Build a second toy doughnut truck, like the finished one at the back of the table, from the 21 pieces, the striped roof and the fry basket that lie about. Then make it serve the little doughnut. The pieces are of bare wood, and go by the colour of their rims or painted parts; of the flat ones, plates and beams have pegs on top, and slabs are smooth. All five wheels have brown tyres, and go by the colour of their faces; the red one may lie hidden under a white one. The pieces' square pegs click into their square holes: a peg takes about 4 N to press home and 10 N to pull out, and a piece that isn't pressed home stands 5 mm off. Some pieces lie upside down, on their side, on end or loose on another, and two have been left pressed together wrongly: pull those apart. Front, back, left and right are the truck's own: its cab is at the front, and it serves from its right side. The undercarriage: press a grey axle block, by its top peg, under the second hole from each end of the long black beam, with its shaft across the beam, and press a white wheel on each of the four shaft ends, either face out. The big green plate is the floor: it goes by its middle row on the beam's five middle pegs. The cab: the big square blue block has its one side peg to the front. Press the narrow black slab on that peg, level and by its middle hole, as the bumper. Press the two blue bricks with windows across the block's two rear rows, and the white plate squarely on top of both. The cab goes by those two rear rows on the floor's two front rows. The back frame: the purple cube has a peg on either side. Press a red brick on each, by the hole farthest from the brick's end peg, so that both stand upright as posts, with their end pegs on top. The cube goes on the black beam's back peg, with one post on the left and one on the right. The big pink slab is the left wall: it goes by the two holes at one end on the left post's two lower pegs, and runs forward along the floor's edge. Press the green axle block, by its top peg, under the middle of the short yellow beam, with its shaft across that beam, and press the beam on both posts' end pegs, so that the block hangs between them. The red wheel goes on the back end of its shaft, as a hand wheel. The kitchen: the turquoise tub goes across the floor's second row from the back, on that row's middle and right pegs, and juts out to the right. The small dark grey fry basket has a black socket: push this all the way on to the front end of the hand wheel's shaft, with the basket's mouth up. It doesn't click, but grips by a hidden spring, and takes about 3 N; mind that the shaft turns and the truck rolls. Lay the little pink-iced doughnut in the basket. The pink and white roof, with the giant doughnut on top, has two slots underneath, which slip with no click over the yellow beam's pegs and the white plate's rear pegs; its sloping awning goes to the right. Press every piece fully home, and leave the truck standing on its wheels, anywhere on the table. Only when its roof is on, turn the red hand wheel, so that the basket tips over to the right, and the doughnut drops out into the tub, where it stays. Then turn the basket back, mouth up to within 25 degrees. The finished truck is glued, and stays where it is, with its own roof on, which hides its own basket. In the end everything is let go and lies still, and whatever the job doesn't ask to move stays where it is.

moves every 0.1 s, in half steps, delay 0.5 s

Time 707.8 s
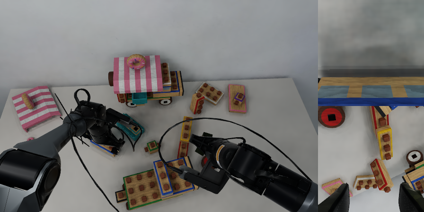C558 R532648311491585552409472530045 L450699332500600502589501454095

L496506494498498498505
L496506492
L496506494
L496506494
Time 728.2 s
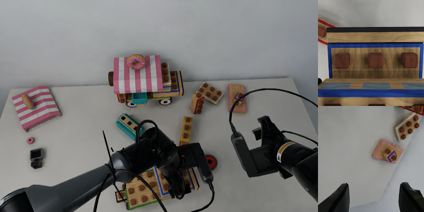C558 R563641311499579561459444572045 L510671298524597506528499404095

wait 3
L496510498500500502490
L492520494
L479542485493500510490
L465562474487500519490
L450578465481502527490
L440592457476502533490
L433600450474502535490
L423610444470502540490
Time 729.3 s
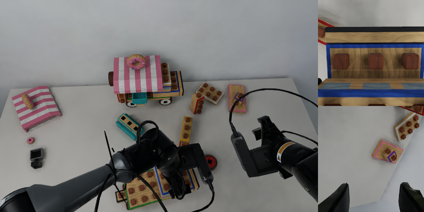C558 R563641311499579561459444572045 L510671299525597507528500404095

L427604444470502540490
L431596446472502539490
L431594446472502537490
L431594446472502537490
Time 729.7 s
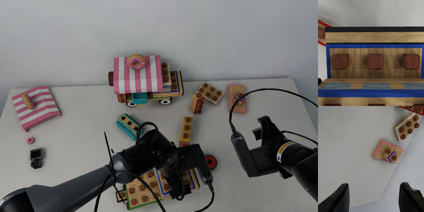C558 R563641311499579561459444572045 L510673298524597507528500404095

L444576457476502531490
L458560468483502523490
L471544476487502517490
L483536485489502513490
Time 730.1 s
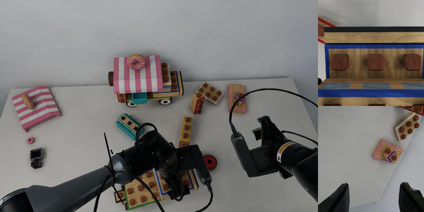C558 R563641311499579561459444572045 L510673298524597508529500404095

L496512496496500504490
L508494504502500498490
L506496502
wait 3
R491500512496504506507 L500502500500502500514
R485500523493508512507 L500502500500502500505
R469502548487514519517
R460504568483520527514
R469502556487518523507
R471508559487520523515
R470510567485522525515
R475510561487520523507
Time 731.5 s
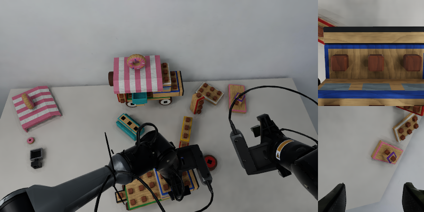C558 R561641314497581559462445574058 L510673298524597507529500404099

R475516565485522525505 L498492500
R474518571485522525505 L494486498
R479516565487520523500 L494484498500498500500
R480522567487522523500 L490472497
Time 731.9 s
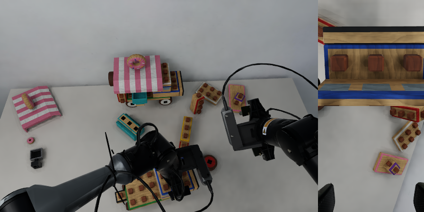C558 R555643324494585552476449582078 L510673298524597507528500404099

R482528571487524525500 L490458497
R486526567487522523500 L490454499
R488530569487522523500 L490456499
R490532574487524525500 L490460499
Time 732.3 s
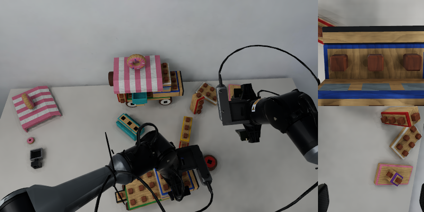C558 R551647335488589544493455589082 L509673298523597507528500404099

R492532568489524523500 L492462500
R496538566489524525500 L492466500
R498540570489524525500 L492470500
R500536568489522523500 L494474500
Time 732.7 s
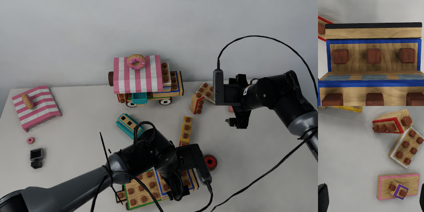C558 R548653346483590539508462592082 L509668298524597507527500404099

R502540570489524523500 L496478502
R506544568489524525500 L496482504
R507544562489524525500 L496484504
R511548561489524525500 L496486504
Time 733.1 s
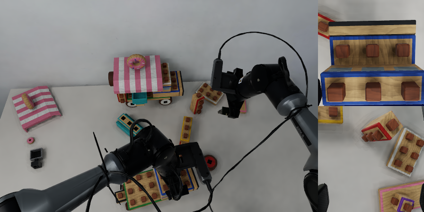C558 R547659355477591535521469593082 L508666297523597507527500404099

R513550561489524525500 L496486504
R513548559491524524500 L496484504
R515550555491522524500 L496486504
R515544549493520522500 L496486504
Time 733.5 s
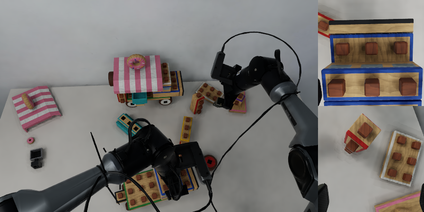C558 R547667366471590533536479591082 L508665297523597507527500404099

R516536545493518520500 L496486504
R514528537495516516500 L496486504
R510522531497514512500 L498484502
R505518522497510510500 L498488502
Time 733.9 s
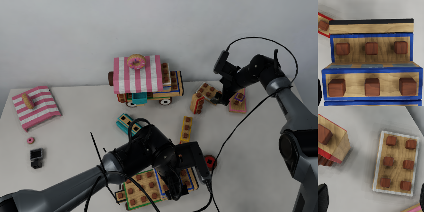C558 R549678376464588531550490586082 L508665297523597507527500404099

R503514520500508508500 L498492502
R505510518500508508500 L498494502
R505508518500508508500 L500496502
R503506516502506506500 L500496500
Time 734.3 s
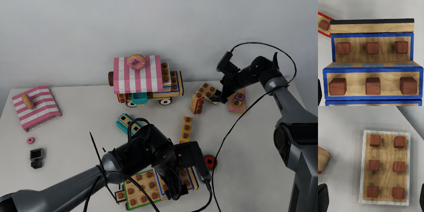C558 R551684381461587531556496583082 L507664297524597507527500404099

R501506516502504504500 L500494500
R499504514 L500496500
R499500510 L500496500
R500496508 L500496500
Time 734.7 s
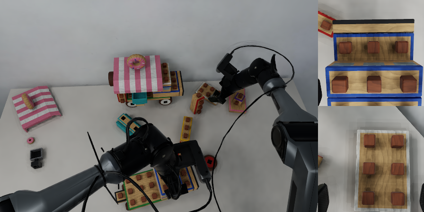C558 R550688382459586530558499581082 L507663297524597507528500404099

R500494508 L500496500
R500494508 L500496500
R500494506 L500496500
R500494506
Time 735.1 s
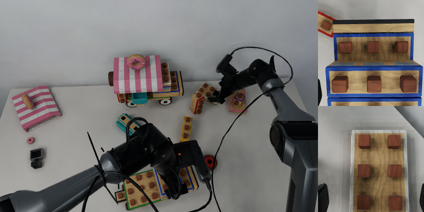C558 R550690383459586530559500581082 L507663297524597507528500404099

R500494506
R500492506
R500494506
R500494506
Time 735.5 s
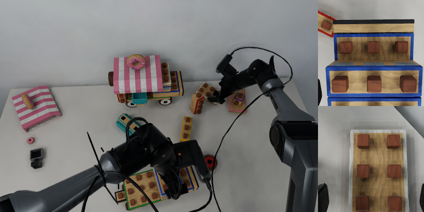C558 R550690384459586531559500581082 L507663297524597507528500404099

R500494506
R502494504
R502496504
R500496504
R500496504
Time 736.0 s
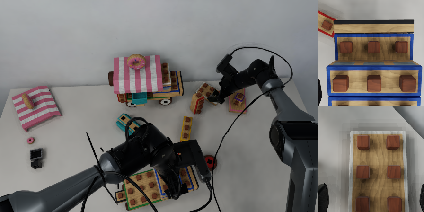C558 R550689384459586531559500580082 L507663297524597507528500404099

R502496504
R502496504
R500496504
R500496504
R502496504
R502496504
R502496504
R502496504
R500496504
R502496504
R502496502
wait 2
R502502504 L495482510502496496500
R500508506500502502500 L493466520506494494500
R497514510 L482444531511490491500
R497518512500504502500 L474432539513486489500
R497518512 L470432538511486487500
R493518512 L462436538511484489500
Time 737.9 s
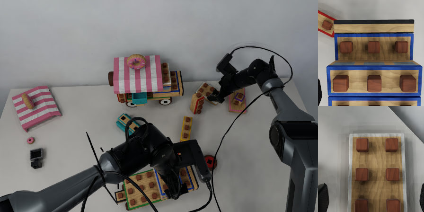C558 R550689385458585531560500580083 L507662298525597508529501404099

R491516510 L454440538511482489500
R487514509 L450442535511480489500
R488512507 L442444535513478489500
R488510507 L438444533513478489500
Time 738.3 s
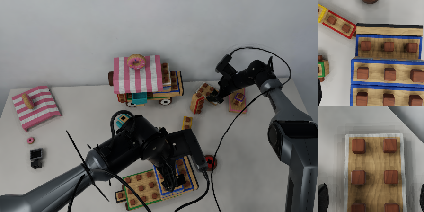C558 R550692386458585532561500579082 L504652303530594516535505406099

R486510505 L436448531513478491500
R486508503 L434452527512478493500
R488506503 L431454522512478493500
R490504503 L431456520510478493500
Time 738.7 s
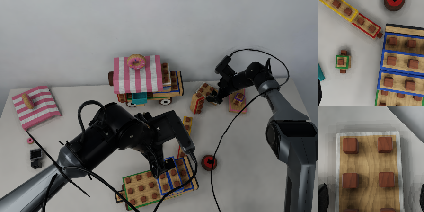C558 R550695387459585532562500579082 L495640310534590527546509412099

R490500501 L425462512510476493500
R492500502 L422468506508474494500
R492498502 L432478502506478496500
R492498502500500500460 L436500495502480498500
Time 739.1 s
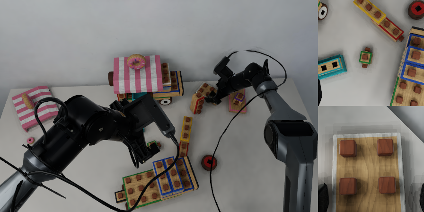C558 R549697388459585532562500579083 L486631314535586537556512418099

R492498500500500500460 L437520485496482502500
R492500500500500500460 L447528483494486502500
R492500500500500500460 L459526486494490502500
R494500500500500500460 L478520491496494502500
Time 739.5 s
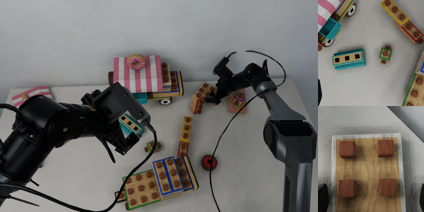C558 R549697388459585532562500579083 L474623316533581548567515427099

R492500498500500500460 L492516494
R494490498 L498512496
R494480498 L500510498
R492452496502498500490 L500510500
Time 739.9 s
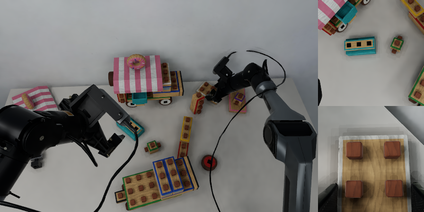C558 R549697388459585532562500578063 L464625314529582550573515433099

R492424494 L500510500
R491402487506494500490 L500510500
R489392483508492500490 L500510500
R489394479508492500490 L500510500
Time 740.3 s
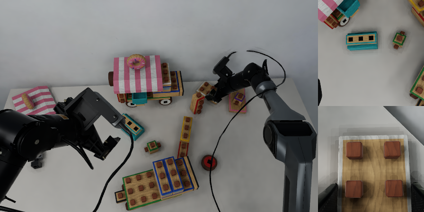C558 R549697388459585533563501578063 L463626313528582550574515434099

R491428483506494498490 L500508500
R491430479506494498490 L502506500
R493424476506492498490
R492412468506492500490
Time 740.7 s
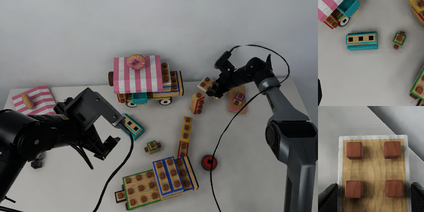C558 R548685388458584534562499578063 L463626313528582550574515434099

R492434472504492500490
R488434467504494498490
R486432461
R482422455500498498490
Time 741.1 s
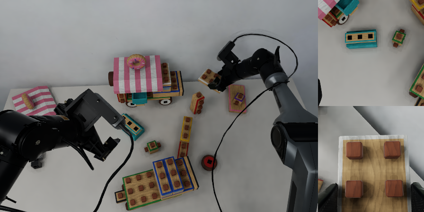C558 R547673387457582538561496579063 L463627313528583549574514434099

R486440465
R476446459496506498490
R469446452492514498490
R463442444490518497490
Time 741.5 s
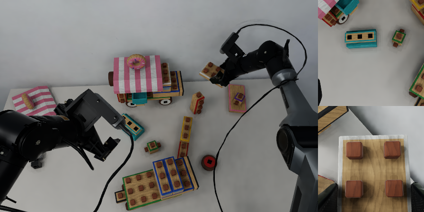C558 R547660383456580540559493580063 L463627313528583549574514434099

R455444442488526499490
R451452441486536499490
R453462443484544501490
R457468446486546501490
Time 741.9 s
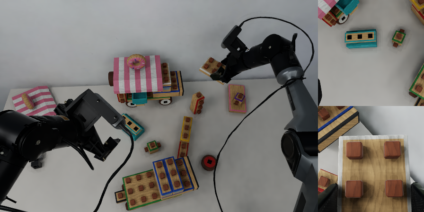C558 R543651378458581541563493577063 L463627313528583549574514434099

R463466448490548503490
R467464450494548504490
R471458452498548506490
R474456455502548508490
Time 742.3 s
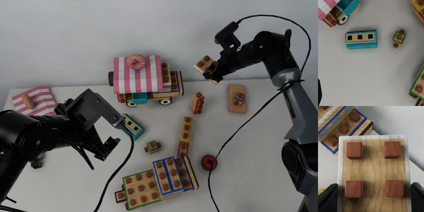C558 R535643371465583543575497566063 L463627313528583549574514434099

R478454457503548510490
R480452459505548512490
R482450461509546515490
R484448459511546517490
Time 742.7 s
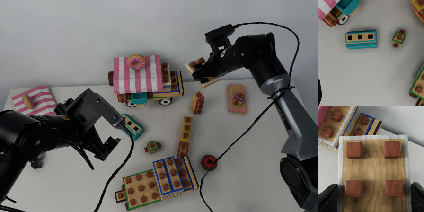C558 R528637364475584548590502544063 L463627313528583549574514434099

R486446459513544519490
R486444461515542521490
R484446457515540523490
R481448451517538525490
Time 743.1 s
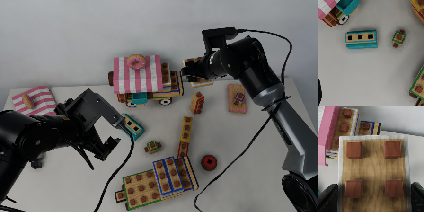C558 R522630358482581556598508519063 L463627313528583549574514434099

R471470440511528521490
R464490432507516514490
R462502430505508510490
R464522432502498500490
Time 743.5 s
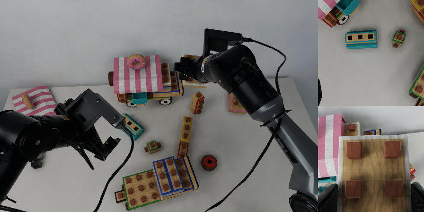C558 R518621352487575565598520497063 L463627313528583549574514434099

R467532436498490494490
R467540440497484490490
R478528459498488492490
R480528457499486490490
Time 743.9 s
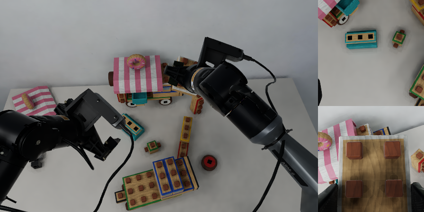C558 R510619340487572569594530486063 L463627313528583549574514434099

R481534451499482488490
R479542441497478486490
R484530457499484490490
R488532455501484490490
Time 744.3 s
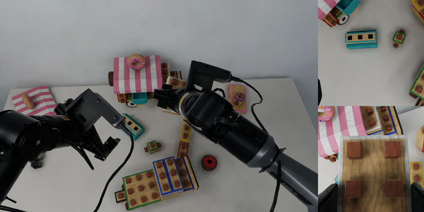C558 R505626330486575565596526491063 L463627313528583549574514434099

R489536449499482488490
R487546437497478486490
R490532455499482488490
R496532454501482490490
